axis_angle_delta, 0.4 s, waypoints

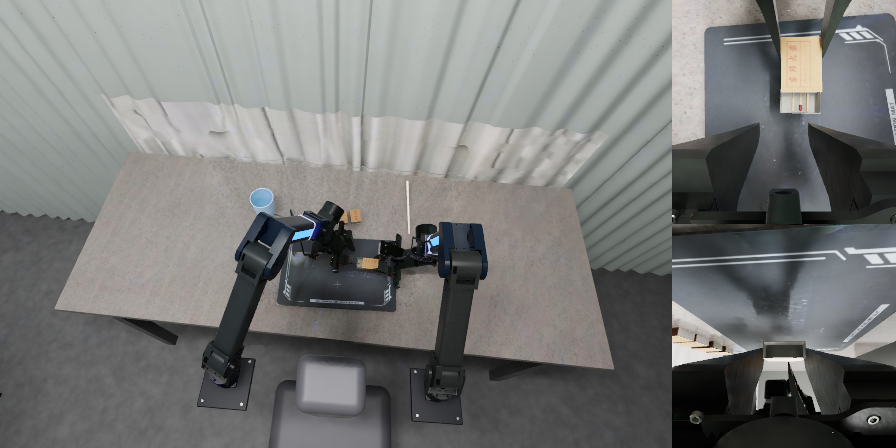R 359 -117 66, 5 79 -62, -100 7 0, 36. L 380 -38 74, -2 -54 -84, -100 7 -2, 41. Camera -100 -21 1161, 48 3 -88, 6 -100 0

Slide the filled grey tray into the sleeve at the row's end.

right position: 0.1 0.1 0.2; rotation: 0.35 0.86 0.38 0.3; gripper: 2.6
left position: 0.5 -1.0 -0.5; rotation: 0.99 0.09 -0.10 7.9; gripper: 4.1
